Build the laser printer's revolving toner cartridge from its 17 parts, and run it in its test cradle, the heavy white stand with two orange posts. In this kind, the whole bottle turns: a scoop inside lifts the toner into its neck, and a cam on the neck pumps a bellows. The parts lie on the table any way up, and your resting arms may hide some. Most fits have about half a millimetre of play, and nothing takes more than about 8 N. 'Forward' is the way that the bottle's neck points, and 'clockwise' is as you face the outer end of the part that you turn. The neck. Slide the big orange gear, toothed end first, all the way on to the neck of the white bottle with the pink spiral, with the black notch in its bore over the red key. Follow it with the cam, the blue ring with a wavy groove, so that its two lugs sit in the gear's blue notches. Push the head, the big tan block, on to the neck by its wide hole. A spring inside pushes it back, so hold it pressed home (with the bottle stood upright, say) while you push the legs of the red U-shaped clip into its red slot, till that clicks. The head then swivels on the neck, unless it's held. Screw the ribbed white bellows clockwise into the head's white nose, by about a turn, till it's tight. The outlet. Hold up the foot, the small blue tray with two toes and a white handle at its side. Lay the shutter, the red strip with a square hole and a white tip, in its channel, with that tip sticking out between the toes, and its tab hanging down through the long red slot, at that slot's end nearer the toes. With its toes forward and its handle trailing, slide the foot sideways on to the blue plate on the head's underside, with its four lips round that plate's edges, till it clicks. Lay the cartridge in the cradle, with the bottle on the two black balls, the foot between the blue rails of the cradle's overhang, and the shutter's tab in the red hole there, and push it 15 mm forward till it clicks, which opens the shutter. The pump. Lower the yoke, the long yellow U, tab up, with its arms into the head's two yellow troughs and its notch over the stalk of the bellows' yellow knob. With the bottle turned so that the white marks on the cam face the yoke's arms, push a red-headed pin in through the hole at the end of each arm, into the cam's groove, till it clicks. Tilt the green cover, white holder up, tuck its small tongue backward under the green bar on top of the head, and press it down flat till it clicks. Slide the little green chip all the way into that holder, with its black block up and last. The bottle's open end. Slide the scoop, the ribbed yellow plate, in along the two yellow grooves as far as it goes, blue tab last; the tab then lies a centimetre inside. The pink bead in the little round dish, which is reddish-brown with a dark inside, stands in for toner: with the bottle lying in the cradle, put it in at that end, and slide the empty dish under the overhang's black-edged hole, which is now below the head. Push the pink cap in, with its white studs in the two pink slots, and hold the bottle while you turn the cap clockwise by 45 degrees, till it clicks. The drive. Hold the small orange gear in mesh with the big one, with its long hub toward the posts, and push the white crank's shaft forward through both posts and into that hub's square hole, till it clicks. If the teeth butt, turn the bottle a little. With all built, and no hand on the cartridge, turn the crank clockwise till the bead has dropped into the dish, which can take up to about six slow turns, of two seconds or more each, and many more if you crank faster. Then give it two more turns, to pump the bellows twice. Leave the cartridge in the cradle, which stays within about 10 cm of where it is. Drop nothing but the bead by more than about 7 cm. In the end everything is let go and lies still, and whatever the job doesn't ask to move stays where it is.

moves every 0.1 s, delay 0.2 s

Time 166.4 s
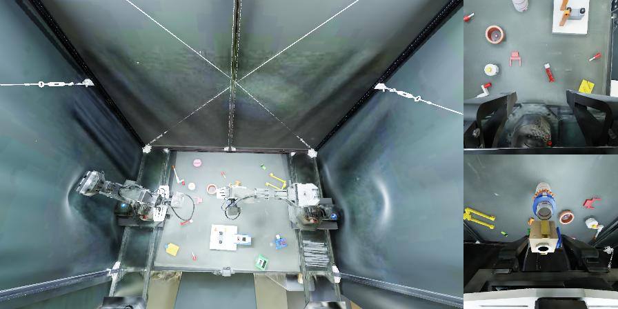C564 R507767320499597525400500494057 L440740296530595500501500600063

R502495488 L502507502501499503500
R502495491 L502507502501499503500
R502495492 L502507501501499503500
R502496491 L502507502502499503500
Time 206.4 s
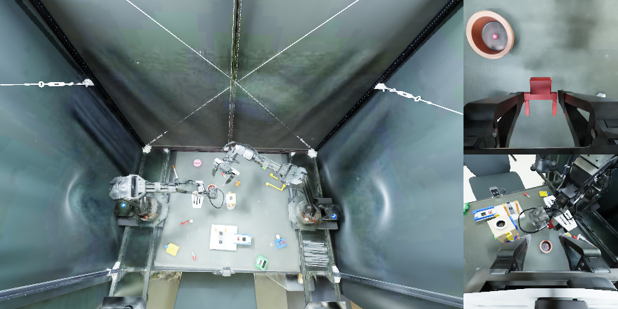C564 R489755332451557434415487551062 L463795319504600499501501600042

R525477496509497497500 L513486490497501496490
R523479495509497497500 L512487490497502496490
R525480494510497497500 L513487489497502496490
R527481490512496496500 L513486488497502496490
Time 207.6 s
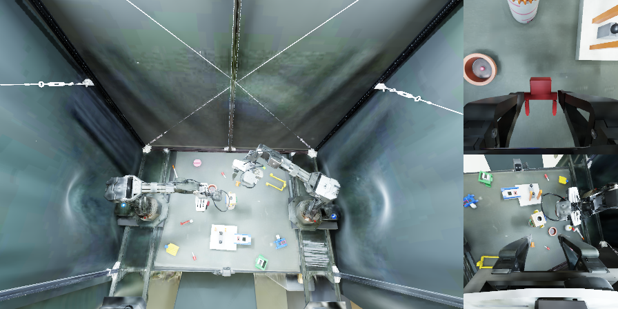C564 R518731323463584460408474530056 L475782309519597487504513599042

R522505495516498496500 L515486484495503494490
R523505494520497498500 L518483481495503493490
R522506494521497498500 L518482480494503492490
R518511497521497499500 L518482480494503492490
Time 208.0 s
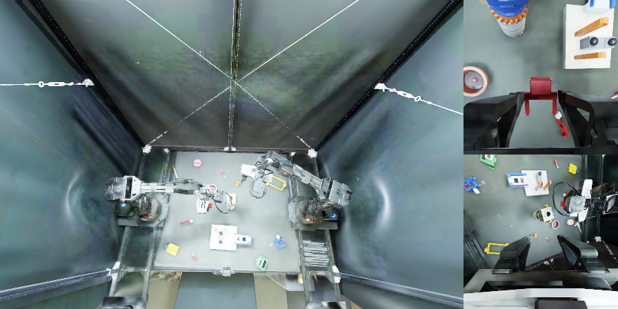C564 R528729320465591476407470521055 L479778304524595481507518598042

R514513499521497499500 L518482480494503492490
R509514500521496500500 L518482479494504492490
R504515500521495500500 L517482478494504492490
R499515499521494501500 L517482479493503492490
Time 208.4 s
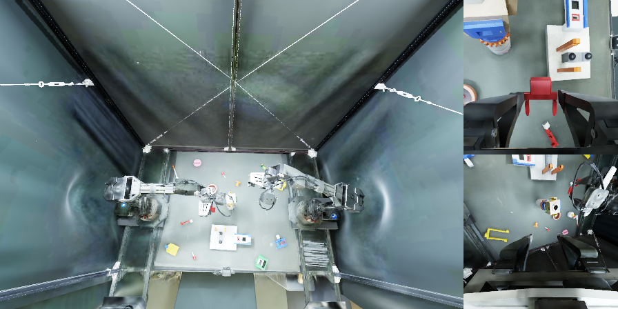C564 R536730317464593499407464509055 L485772298531591474511524596042

R495516498521494502500 L517482479493503492490
R490515496520493503500 L517481479493503492490
R486514493520491504500 L517481478493503492490
R482515489519490505500 L516482477493503492490
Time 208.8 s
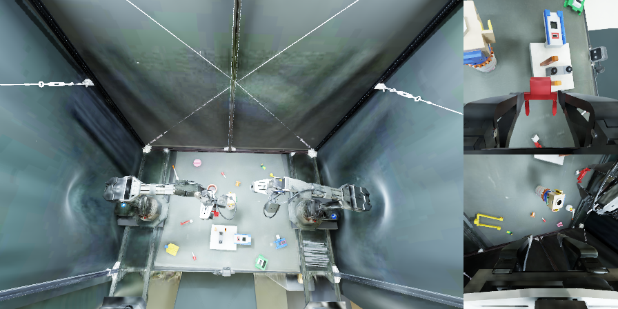C564 R538733316459589519409460493055 L490766291538586466517530594042

R478514485518489506500 L516483477493503492490
R475514478517487507500 L516483478493503492490
R473513474516486508500 L516483478493503492490
R473514468514486507500 L516484479493502492490
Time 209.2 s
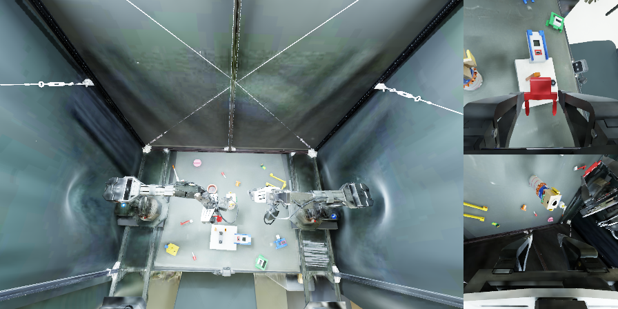C564 R534735312448580532415455474055 L495760284545579458523536591042

R473514464513485507500 L515487479493502493490
R478513472510489505500 L512491484495502495490
R480515470508489504500 L511491484495502495490
R480515467508488504500 L512490483494502495490
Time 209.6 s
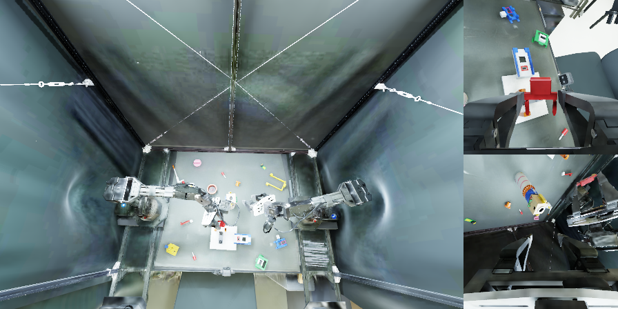C564 R527736302435568533426451454055 L499754277551571451528540587042

R481516466507488503500 L511492484495502495490
R483516463506488504500 L511493484495501495490
R484517461505488504500 L513494484494501494490
R486517463505489503500 L512494484494501494490
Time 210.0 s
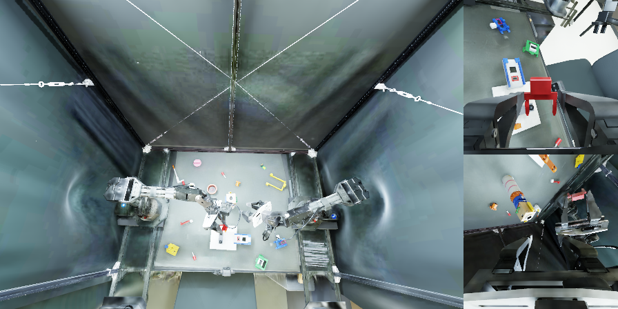C564 R522738291426561529436449442055 L502750273554564446532544584042

R488517462505488502500 L511499486494500495490
R489518462504488502500 L510503487495500495490
R490518463504489502500 L508507488495500496490
R492515474503492500500 L505509491497500499490
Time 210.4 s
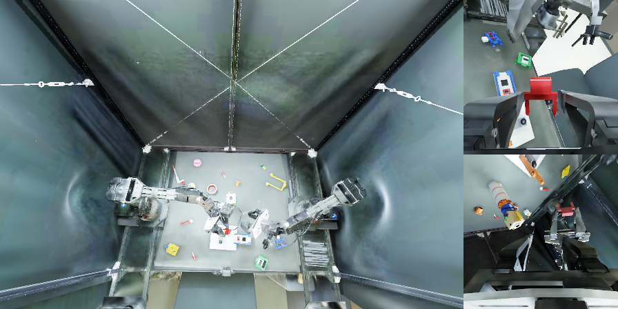C564 R519740279419555521447447434055 L506747268559556442536546581042

R494515478503494500500 L502512494
R494515480503495500500 L500515496
R495515479503494500500 L500516497499500501490
R496515480503494499500 L500515497
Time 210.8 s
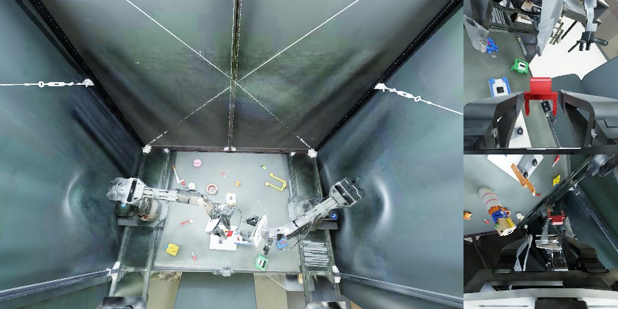C564 R518742271416553515454446429055 L508748266561552440537548580042

R496514483502495499500 L499514497
R496514485502496499500 L498513497
R496514486502496499500 L499512497
R496514486503496499500 L499513497
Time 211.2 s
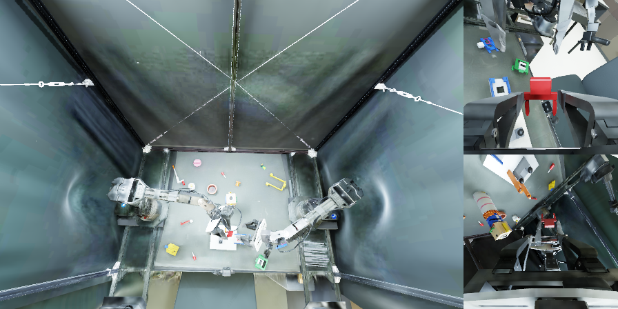C564 R518743266415551511458446427055 L508750266562551440537548580042

R496514487503496499500 L499513497500500502490
R496513489502497499500 L498511497
R497512491502498498500 L498510498
R497512494502499498500 L498508498
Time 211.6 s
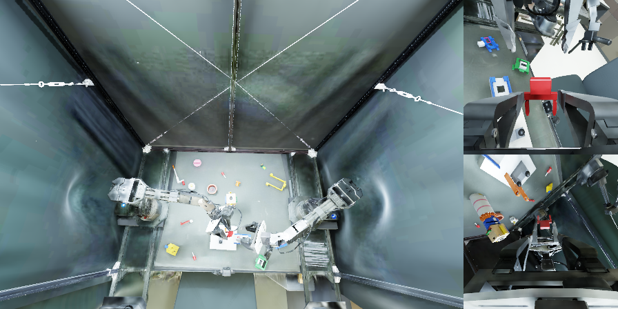C564 R518744264414551508461446426055 L509752266562551441536548580042

R496511494503499498500 L498508498
R496511495503499498500 L498508498
R496510495502499499500 L498508498
R496509494 L499507498
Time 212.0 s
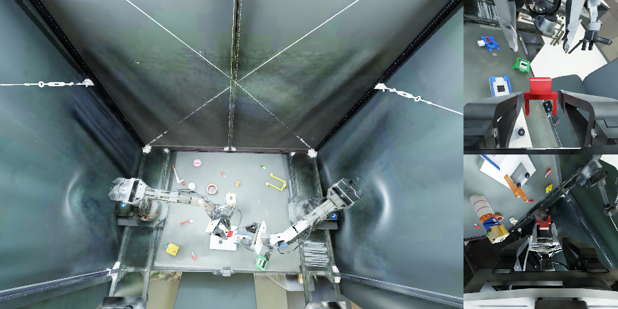C564 R518744263414551508461446426055 L508752266562551441536548580042

R496509494 L499507498
R497510494502498498500 L499506498
R497510494502498498500 L499505498
R496509494502498499500 L499505498
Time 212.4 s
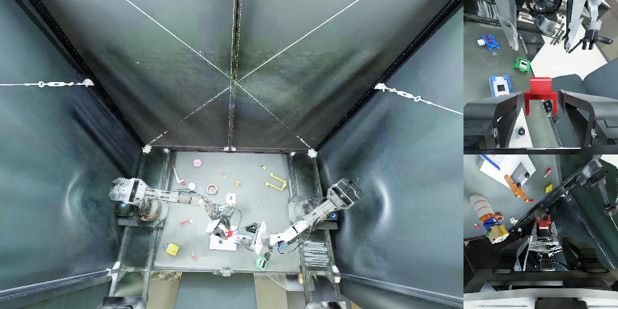C564 R518744263414551508461446426055 L508753266562551441536548580042

R496509495503499499500 L499504499
R496509495503499499500 L499503499
R496509495502499499500 L499504499
R496510495 L500504499
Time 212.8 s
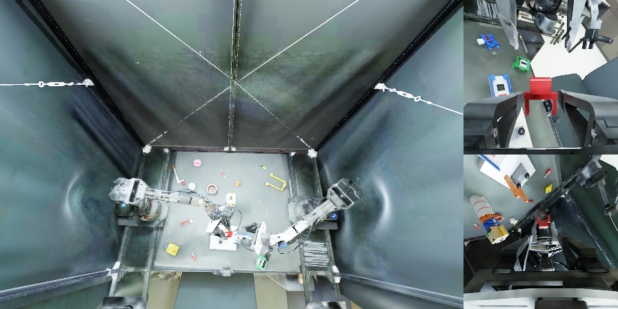C564 R518744263414551508461446426055 L508753265562552440536549580042

R496510495502498499500 L500504499
R496510495502498498500 L499503499
R496510496502499498500 L499502499
R497510496503499498500 L499503499
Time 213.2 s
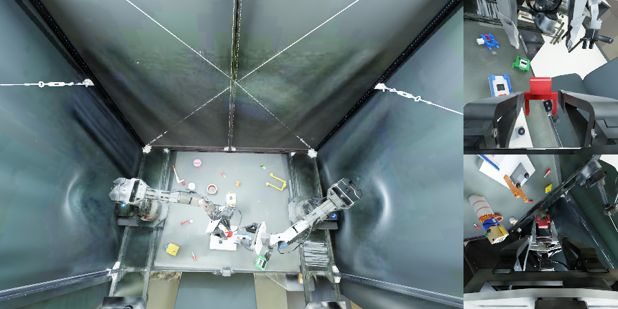C564 R518744263414551508461446426055 L508753265562552440536549580042

R496509497503499499500 L499503499
R496509496503499499500 L499503499
R496509496 L500503499
R496509496 L500502499
